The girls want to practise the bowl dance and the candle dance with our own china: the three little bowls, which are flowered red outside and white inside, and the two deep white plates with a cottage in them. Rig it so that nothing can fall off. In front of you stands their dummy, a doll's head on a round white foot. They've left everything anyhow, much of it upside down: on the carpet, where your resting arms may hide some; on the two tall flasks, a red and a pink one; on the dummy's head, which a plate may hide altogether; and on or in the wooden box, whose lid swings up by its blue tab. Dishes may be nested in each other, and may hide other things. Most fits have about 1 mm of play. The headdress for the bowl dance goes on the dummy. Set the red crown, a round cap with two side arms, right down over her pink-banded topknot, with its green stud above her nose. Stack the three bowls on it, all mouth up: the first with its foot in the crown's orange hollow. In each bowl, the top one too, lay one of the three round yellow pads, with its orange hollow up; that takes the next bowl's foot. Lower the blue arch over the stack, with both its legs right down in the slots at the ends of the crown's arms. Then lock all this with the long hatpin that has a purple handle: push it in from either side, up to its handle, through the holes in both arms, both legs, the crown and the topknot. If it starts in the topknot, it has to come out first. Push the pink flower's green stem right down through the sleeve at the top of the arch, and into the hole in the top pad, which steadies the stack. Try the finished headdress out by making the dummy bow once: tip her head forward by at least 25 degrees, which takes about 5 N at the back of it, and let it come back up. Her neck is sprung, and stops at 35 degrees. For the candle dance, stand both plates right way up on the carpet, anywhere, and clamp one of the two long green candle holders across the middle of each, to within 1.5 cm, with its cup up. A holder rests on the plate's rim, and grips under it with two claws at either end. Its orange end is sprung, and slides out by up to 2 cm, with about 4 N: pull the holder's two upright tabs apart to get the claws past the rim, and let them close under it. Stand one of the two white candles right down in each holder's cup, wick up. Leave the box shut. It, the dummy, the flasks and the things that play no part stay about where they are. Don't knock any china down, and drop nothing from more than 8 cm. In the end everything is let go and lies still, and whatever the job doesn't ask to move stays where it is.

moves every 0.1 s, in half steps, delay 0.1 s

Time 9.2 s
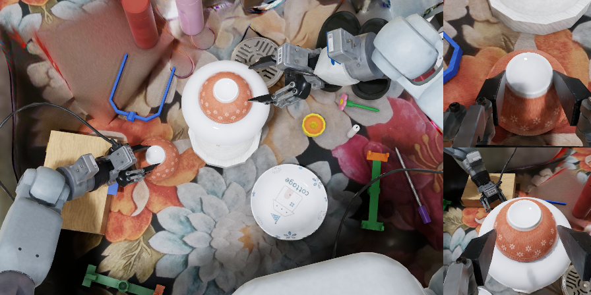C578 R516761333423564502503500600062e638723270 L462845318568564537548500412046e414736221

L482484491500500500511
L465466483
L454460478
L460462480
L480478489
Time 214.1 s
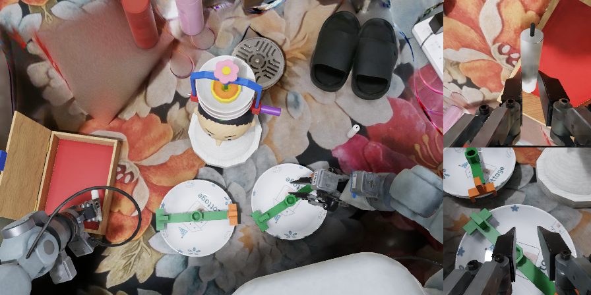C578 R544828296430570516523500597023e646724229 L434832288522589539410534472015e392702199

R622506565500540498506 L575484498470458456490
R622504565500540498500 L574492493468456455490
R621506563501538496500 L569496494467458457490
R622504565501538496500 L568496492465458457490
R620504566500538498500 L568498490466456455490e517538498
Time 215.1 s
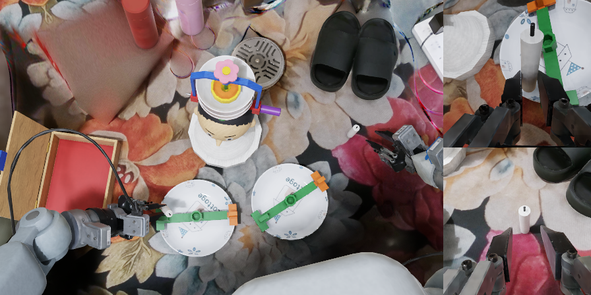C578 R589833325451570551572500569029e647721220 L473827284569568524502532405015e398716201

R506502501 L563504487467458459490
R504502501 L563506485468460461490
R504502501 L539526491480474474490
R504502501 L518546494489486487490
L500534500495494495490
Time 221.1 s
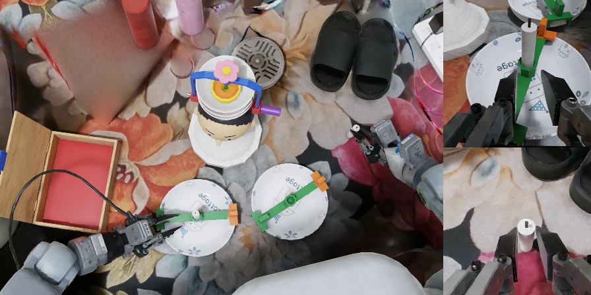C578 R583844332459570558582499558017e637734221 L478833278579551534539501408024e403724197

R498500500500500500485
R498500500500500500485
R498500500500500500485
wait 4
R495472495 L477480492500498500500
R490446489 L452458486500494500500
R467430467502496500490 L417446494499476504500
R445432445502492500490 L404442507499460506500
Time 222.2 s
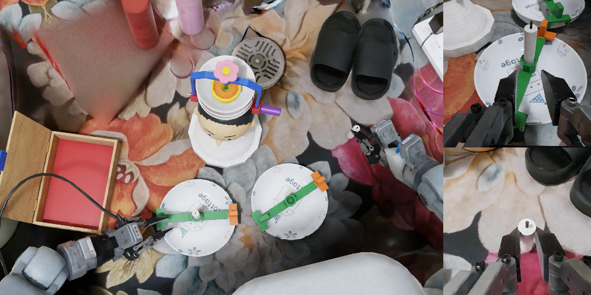C578 R581838330460571558582499558015e639731218 L471828277577551538544501410024e400718194

R428434425500492502490 L397444508496452507500
R426432424500492502490 L398444514497448505500
R419440420501490502490 L400444513497450505500e478412474
R418452416502490500490 L400446513496450507500e481414485
R414474407500490502490 L400444515496448507500
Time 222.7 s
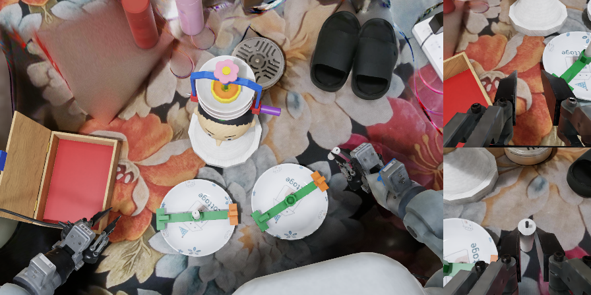C578 R564823312456570556578498563015e643723208 L441813282549556567580503439024e392694186

R410488406500490502490 L402446513497448505500
R418502414498492501490 L402446513497448505500
R425508420498494501490 L402444515497450505500
R455526450 L403444517497450505505
R476542471 L401444519496448507505
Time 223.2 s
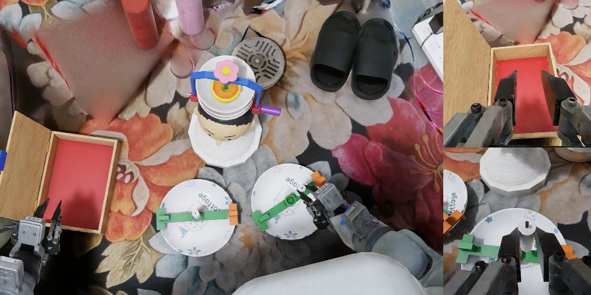C578 R545823291452570552573499568015e639723201 L412799286508560580599507485025e389675189

R499530494 L402446521496450507505
R502512499 L405446528499452506500
L433478539501470504500
L465508549501488502500
L480514530
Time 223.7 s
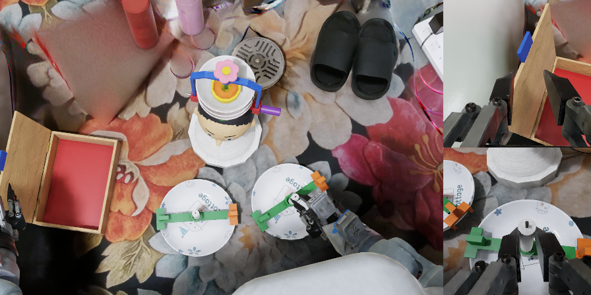C578 R543827289452571552573499569015e637725200 L390791292476562575597511522030e388668191

L486498513
L493498502
L496498501
L496498501
L496498501
L496498501
L496498501
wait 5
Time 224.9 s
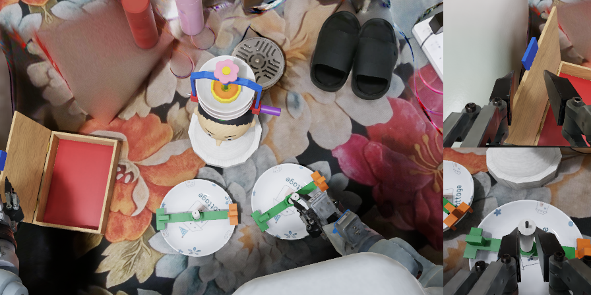C578 R543827289452571552573499568015e637725200 L388791294474561575596512524030e388672190

R500504502
R500510502
R498512500
R497512497
R499512498
R499512498
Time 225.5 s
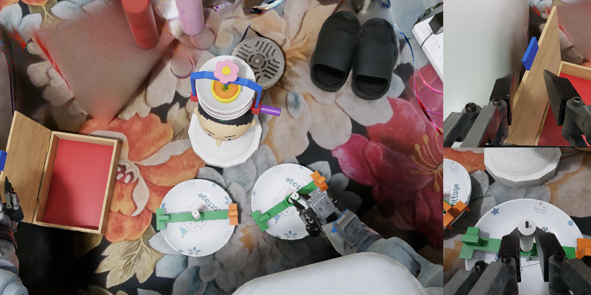C578 R543829290452570552573499568015e636727200 L388791294474561575596512524030e388672190

R500514498
R500516498
R500516500
R500516500
R500512500
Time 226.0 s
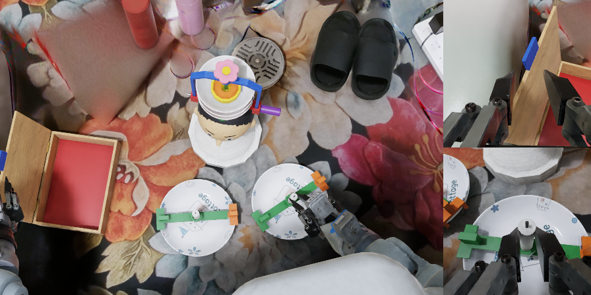C578 R543832290452571552573499568015e635728200 L388791294474561575596512524030e388672190

R500508498
R500500500
hold
hold
hold
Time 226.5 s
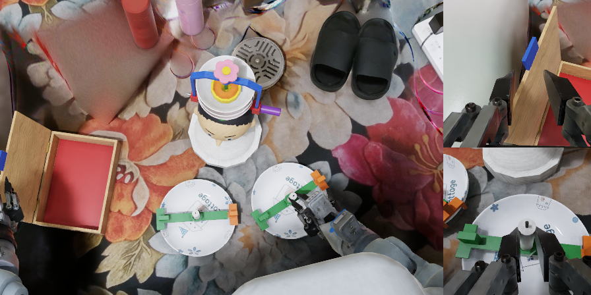C578 R542833290452570552573499568015e634729201 L388791294474561575596512524030e388672190

hold
R500500500500500500514
R500500500500500500513
R500500500500500500511
hold
hold
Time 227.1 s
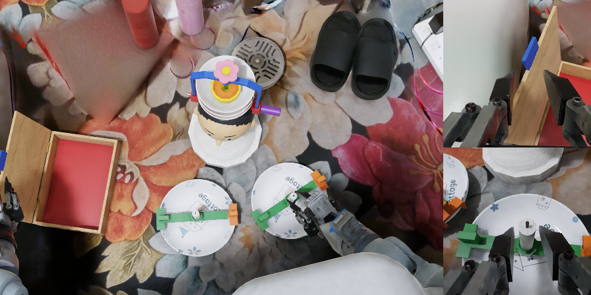C578 R543833290452570552573499568026e635728200 L388791294474561575596512524030e388672190

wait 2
R512482486
R523464473
R527458465
R524456469
R514472483
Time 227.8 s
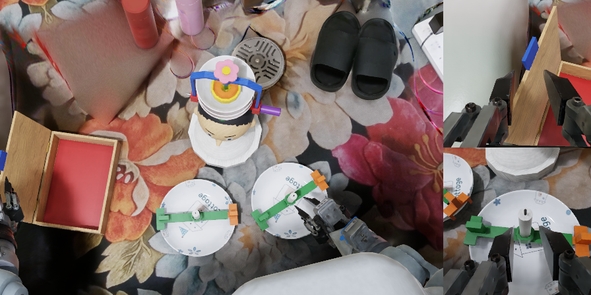C578 R547827285452571552573499568027e639722198 L388791294474561575596512524030e388672190

R503490495
hold
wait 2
L491518518
L483534537
L480532547
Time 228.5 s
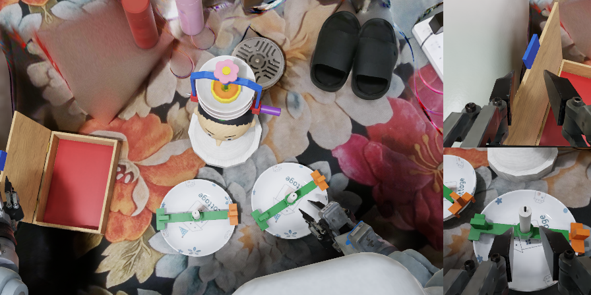C578 R548825284452570552573499569027e641718197 L388794296474562574596512524030e389675189

L479524544
L488512526
L495500511
L518496502498508508500
L537494501497514514500
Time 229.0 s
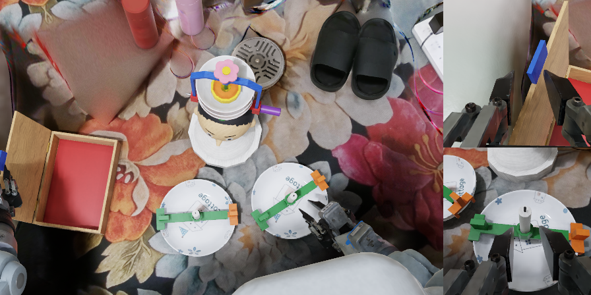C578 R548825284452570552573499568027e641718197 L385799302473561574596514523030e390686187

L550498496497514514500
L553500494497514512500
L568506492496520516500
L577508490495524521500
L590520485494526523500
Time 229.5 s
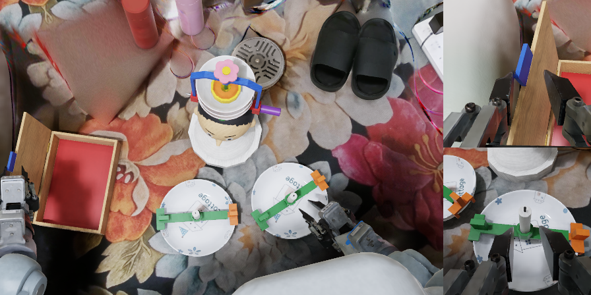C578 R548825284452570552573499568027e641718197 L395797302474559577595531508030e391689187

L596528485494528525500
L601542482491530527500
L599550483493532529500
L590562485494532532500
L582570485493532535500e537584493
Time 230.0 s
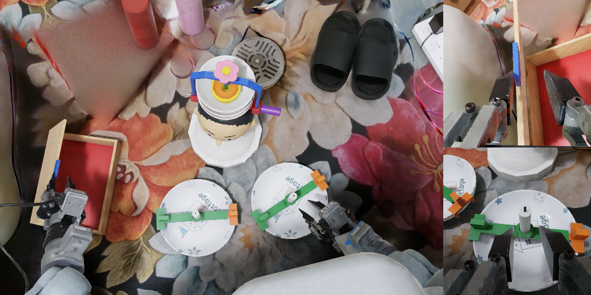C578 R548825284452570552573499568027e641718197 L419806299480556580581556481030e395702186

L569578486493532537500e538580497
L561584486491532537500
L547584487491530537500
L533576492493528535500
L524570494494526533500
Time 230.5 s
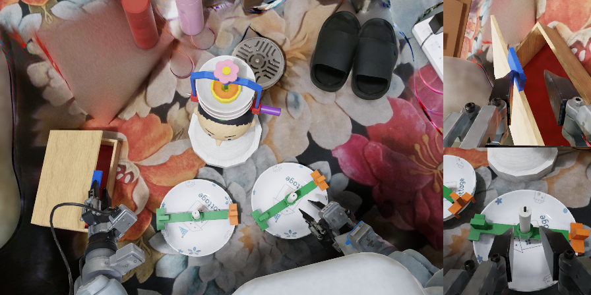C578 R548825284452570552573499568027e641718197 L435823297484554582548577458030e403720187

L518564494494524532500
L511552497496518526500
L507544498497516520500
L504536499498514518500
L502536499498514518500e517522504
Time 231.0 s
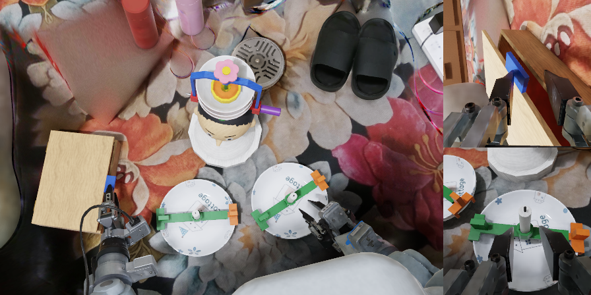C578 R548825284452570552573499568027e641718197 L439836296486553584519584450030e408728192

L506534499498514518500e518522502
L501534496496510516500
L501522496498506510500
L502506500
L505488479
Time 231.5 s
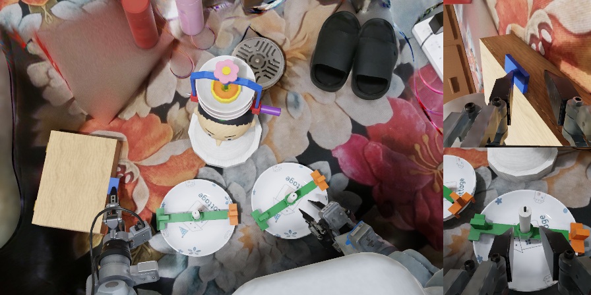C578 R548825284452570552573499568027e641718197 L440843296488553584503585447030e410731193

L510476457
L513474448
L516476452
L511486472
L507496487e502496484
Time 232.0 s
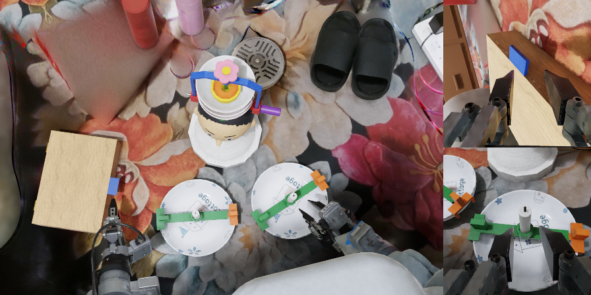C578 R548825284452570552573499568027e641718197 L441837287487552584503585447030e408727189

Le505500489
hold
L506502499
L506502499
hold
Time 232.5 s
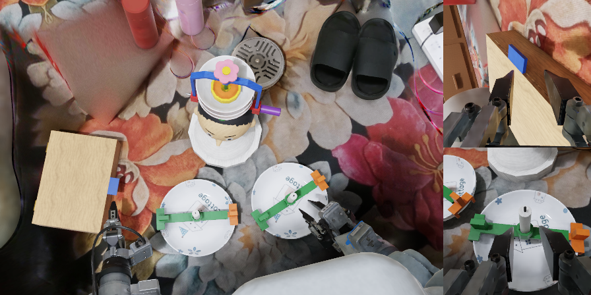C578 R548825284452570552573499568027e641718197 L441837287487553584503585447030e407726187

hold
hold
R513478489 L482474487500500498521
R526456478 L461448474500500500521
R556444475502500500528 L437422462500500502540
R580444476502500500528 L434408457500500500536
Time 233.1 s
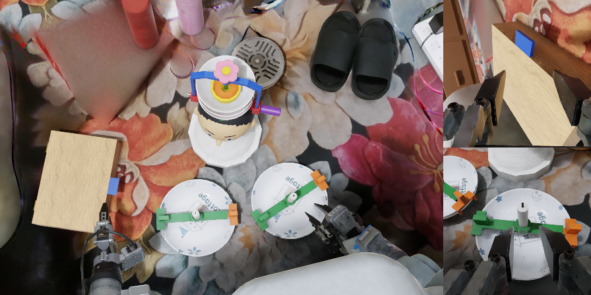C578 R553819281452570552573499568031e645711197 L435830283488553584503585447052e403719186

R596456478500500498540 L447420462500500498540
R595462482500498500535 L464438471500500498526e474426488
R578472486498498500539 L485468486500500498515e490464489
R563480489499500498525 L495490497500500500505
R531488493500500498513
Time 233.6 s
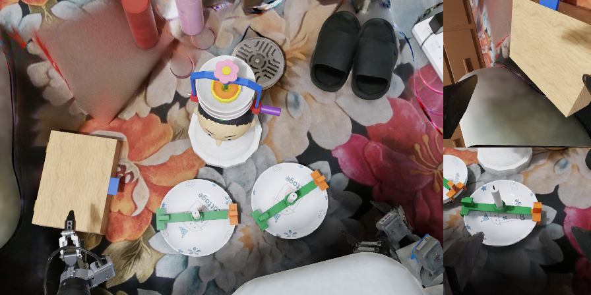C578 R574809277452570553573499568091e655688200 L425816276488553584503585447099e395701183

R509498496
hold
hold
hold
hold
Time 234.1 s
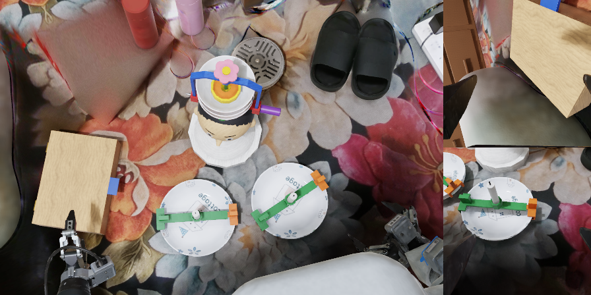C578 R576808276452570553573499568099e656684200 L425816276488553584503585447099e395701183

hold
hold
hold
hold
hold
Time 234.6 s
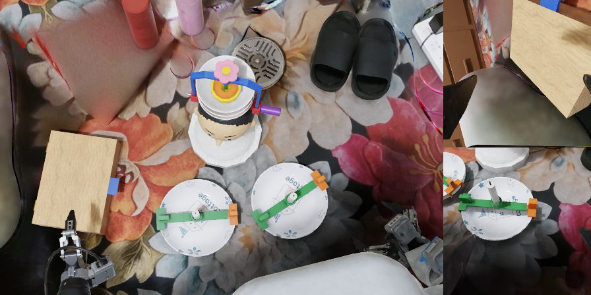C578 R576808276452570553573499568099e656684200 L425816276488553584503585447099e395701183

hold
hold
hold
hold
hold
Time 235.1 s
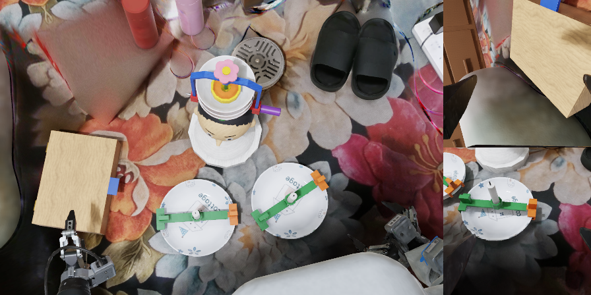C578 R576808276452570553573499568099e656684200 L425816276488553584503585447099e395701183

done
